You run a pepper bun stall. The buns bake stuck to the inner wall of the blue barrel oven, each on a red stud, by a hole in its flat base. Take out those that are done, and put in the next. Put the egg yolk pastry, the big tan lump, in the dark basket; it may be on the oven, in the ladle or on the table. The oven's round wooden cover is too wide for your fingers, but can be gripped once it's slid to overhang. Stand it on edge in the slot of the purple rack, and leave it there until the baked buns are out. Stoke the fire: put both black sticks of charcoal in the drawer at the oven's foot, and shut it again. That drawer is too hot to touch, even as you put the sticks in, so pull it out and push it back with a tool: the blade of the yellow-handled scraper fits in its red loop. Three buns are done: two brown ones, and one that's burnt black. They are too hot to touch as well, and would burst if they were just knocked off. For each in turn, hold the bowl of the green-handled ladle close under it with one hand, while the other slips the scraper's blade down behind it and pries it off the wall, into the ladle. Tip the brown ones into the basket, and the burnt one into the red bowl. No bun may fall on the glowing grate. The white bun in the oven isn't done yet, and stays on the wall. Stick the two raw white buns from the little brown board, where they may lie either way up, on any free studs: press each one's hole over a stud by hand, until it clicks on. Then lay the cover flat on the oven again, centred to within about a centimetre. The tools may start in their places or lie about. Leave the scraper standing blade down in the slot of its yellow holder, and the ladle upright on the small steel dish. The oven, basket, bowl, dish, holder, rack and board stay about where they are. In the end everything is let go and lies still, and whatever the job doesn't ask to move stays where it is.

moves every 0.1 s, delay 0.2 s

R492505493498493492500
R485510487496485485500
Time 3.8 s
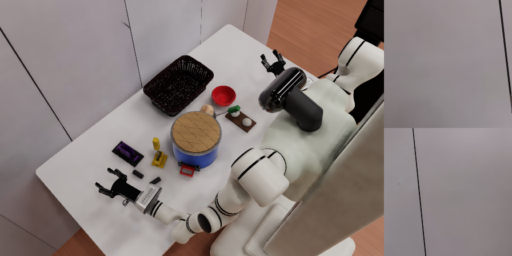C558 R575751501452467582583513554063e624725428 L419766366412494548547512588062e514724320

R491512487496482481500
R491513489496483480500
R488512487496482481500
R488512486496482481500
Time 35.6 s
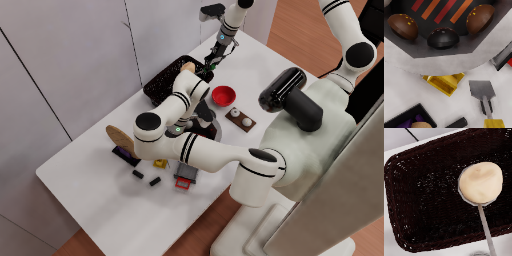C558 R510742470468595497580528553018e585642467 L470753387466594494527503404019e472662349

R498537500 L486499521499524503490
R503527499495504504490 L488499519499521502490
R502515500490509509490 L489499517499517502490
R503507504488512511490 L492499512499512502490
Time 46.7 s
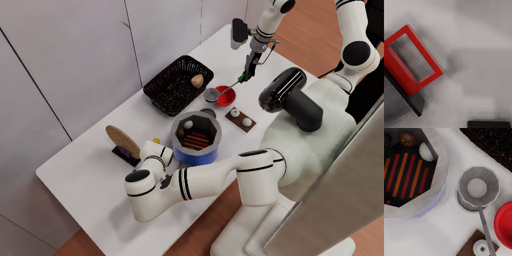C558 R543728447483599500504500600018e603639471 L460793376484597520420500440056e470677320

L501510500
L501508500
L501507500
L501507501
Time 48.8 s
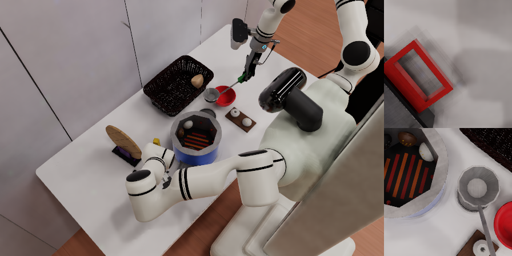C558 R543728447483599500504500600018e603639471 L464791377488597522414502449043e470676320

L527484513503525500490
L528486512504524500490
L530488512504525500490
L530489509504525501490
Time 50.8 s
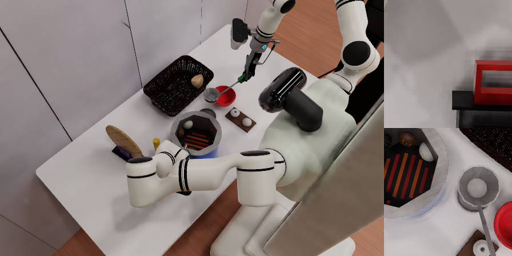C558 R543728447483599500504500600018e603639471 L493792388511594533404501528052e469673327

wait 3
L499486497
L497472493
L485469491498501503500
L474472491497501505500
L462479494496502507500
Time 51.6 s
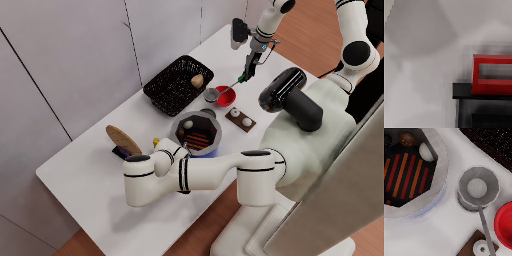C558 R543728447483599500504500600018e603639471 L491783386510594532404501529052e468666327

L454486496495502508500
L449488499495502508500
L451489499495503508500
L451490498492505507505
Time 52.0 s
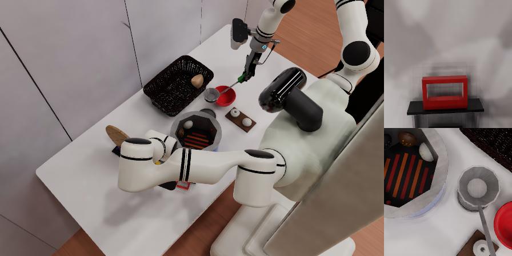C558 R543728447483599500504500600018e603639471 L475777384502597525406493535052e468655330

L452491498490507507505
L460495503491506506500
L467498505491507506500
L478499506494505505500
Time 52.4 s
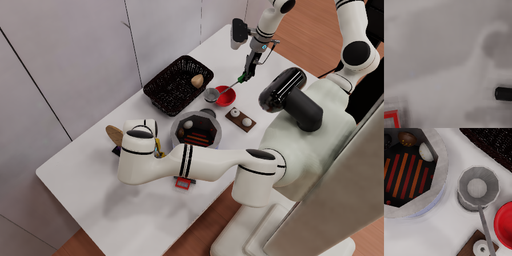C558 R543728447483599500504500600018e603639471 L455773383493599513412488545057e469654334

L486500505496504503500
L494501501497502501500
hold
hold
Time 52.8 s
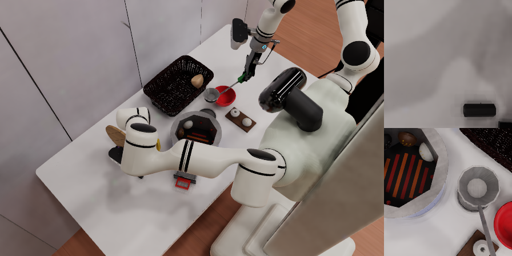C558 R543728447483599500504500600018e603639471 L447773385489599507415487552057e470657339

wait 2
L498515498
L495529497
L497526496
L496526497
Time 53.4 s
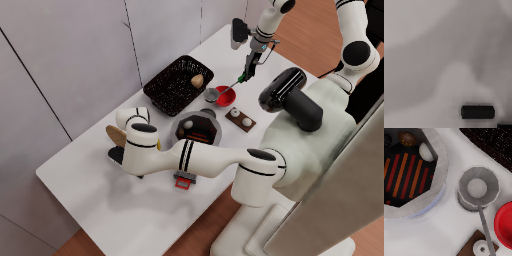C558 R543728447483599500504500600018e603639471 L446778384489599507415487551057e470661340

L494528498
L497526496
L498522498
L498518500
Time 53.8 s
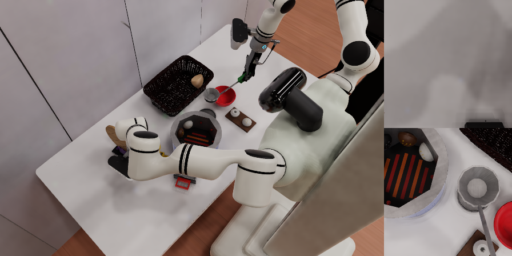C558 R543728447483599500504500600018e603639471 L444788383489599506415487551057e470670341

L499516499
L499513500
L500510500
L500508500
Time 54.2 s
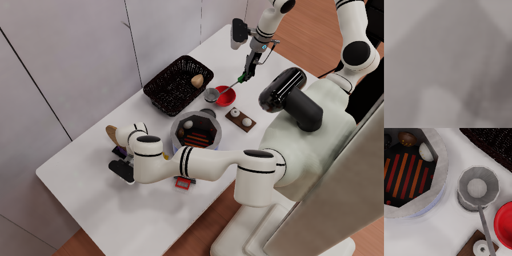C558 R543728447483599500504500600018e603639471 L443794383489599506415487551057e472676342

L500508501
L500508500
L500508500
L500507500
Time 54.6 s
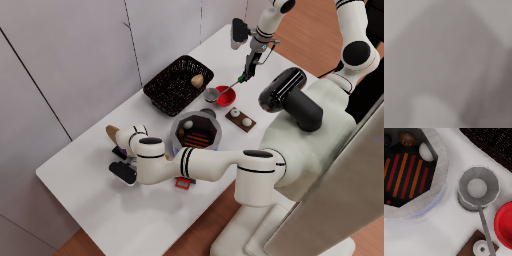C558 R543728447483599500504500600018e603639471 L443797383489599506415487551057e473679343

L501504500500501500460
L501501500500501500460
L500501500500500500460
L500501500500500500460
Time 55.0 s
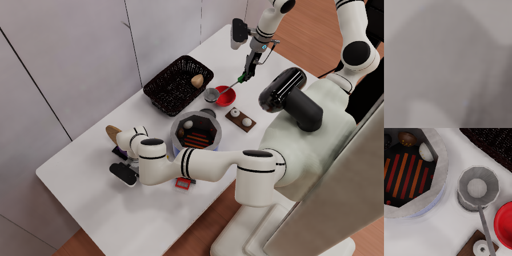C558 R543728447483599500504500600018e603639471 L443799383489599507415487551044e473681343

L500501500500500500460
hold
hold
hold
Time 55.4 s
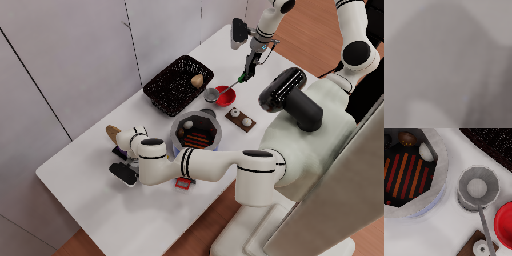C558 R543728447483599500504500600018e603639471 L443799383489599506415487551044e472679342

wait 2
L507485500501500500490
L513469499501499499490
L529470497502497497490
L544481494503494495490
L555487493503495493490
L553485494504495494490
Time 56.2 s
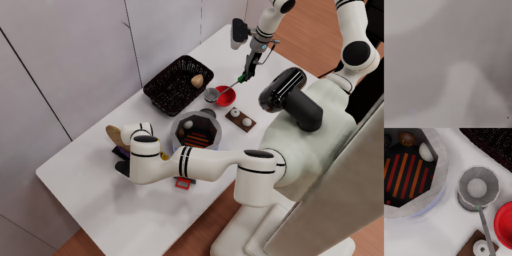C558 R543728447483599500504500600018e603639471 L456790382494599509411491544044e470669339

L553484494504494494490
L554484494503494493490
L550489496503495494490
L546493497503495495490
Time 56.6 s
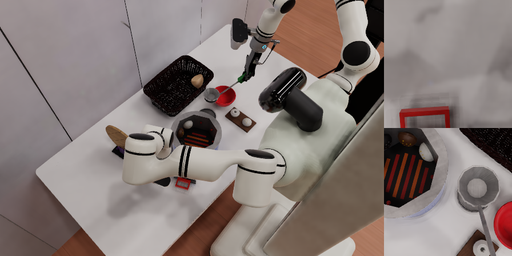C558 R543728447483599500504500600018e603639471 L479784380502599514405498532044e469662336

L528506500502499497490
L511518503
L504521504
L504519504
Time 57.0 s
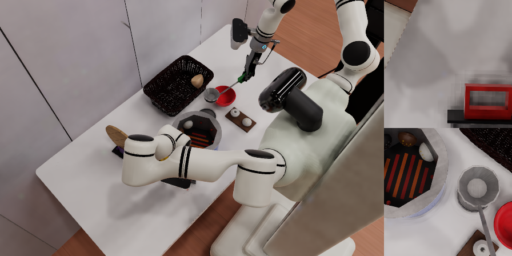C558 R543728447483599500504500600018e603639471 L490786381505598517404500529044e469663335

L503514502
L502510501
L501505500500500500514
L501502500500500500509
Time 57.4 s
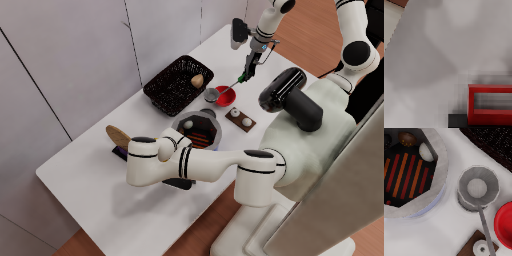C558 R543728447483599500504500600018e603639471 L491791382506598517404501528044e469669337

L501500499500500500507
hold
hold
hold
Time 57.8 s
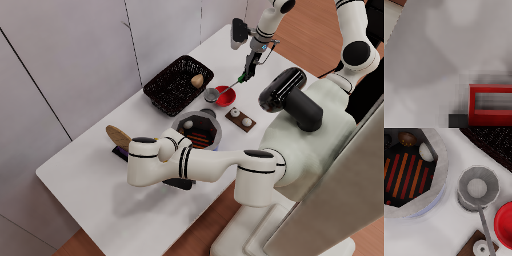C558 R543728447483599500504500600018e603639471 L491792382505598517404500528053e469668337

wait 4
L498485496
L496470492
L489461498501492501500
L483459503502484502500
L480463508503479502494
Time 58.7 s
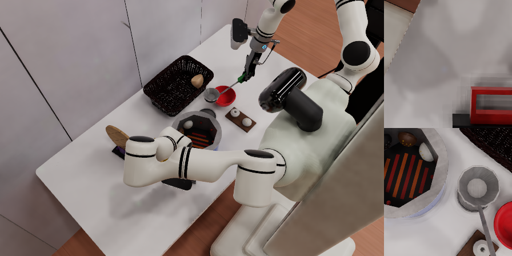C558 R543728447483599500504500600018e603639471 L490782380505598517403501524053e469662334

L478467510503477502494
L479471511502476502493
L479473512502476502500
L480476512503477503494
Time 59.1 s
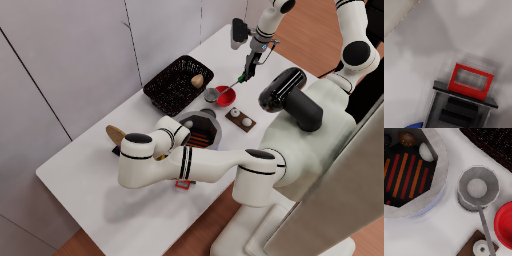C558 R543728447483599500504500600018e603639471 L482768383496598520401498489046e469652330

L480478512503476503500
L482482512503477502494
L482485513503476502500
L481488513503476503495
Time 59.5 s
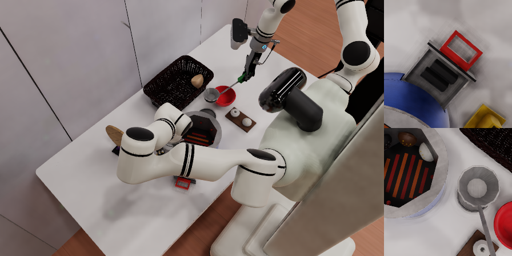C558 R543728447483599500504500600018e603639471 L474760388486597521411497454039e470648332

L483489514503477503500
L484491514503477502500
L484492515503476502500
L485495515503476502500
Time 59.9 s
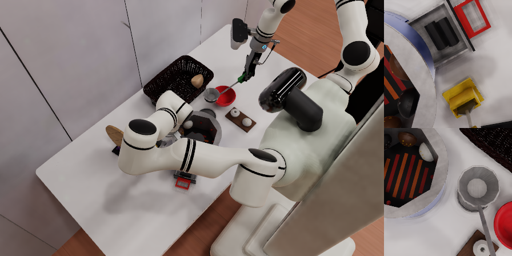C558 R543728447483599500504500600018e603639471 L466755392475595518434497425035e471648337

L486496516503477503500
L488497514502480502500
L490497513502483501500
L493498510502487501500
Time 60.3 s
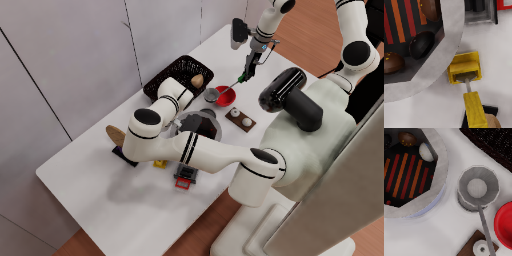C558 R543728447483599500504500600018e603639471 L459753397467594511464498407035e472650344

L496499507501491501500
L499500504500496500500
L500500503
hold
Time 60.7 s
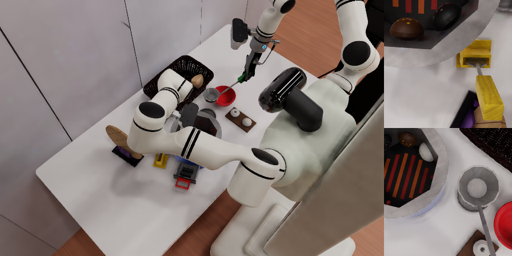C558 R543728447483599500504500600018e603639471 L457753400464593508478500403035e473651349

hold
hold
hold
hold
hold
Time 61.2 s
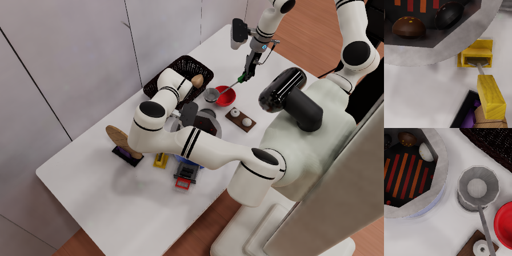C558 R543728447483599500504500600018e603639471 L457753400464593508478500403035e474652349

hold
L511510497
L519517495
L521519494
L512517497
L506517497
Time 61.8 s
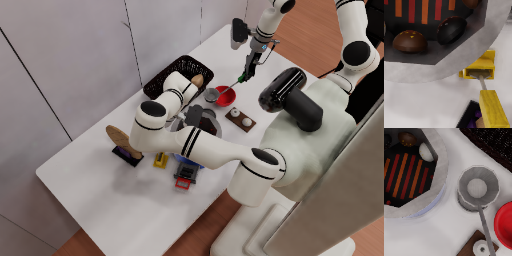C558 R543728447483599500504500600018e603639471 L462757399464593508478500402035e474654351

L504515497
L504512498
L502509499
L500508500
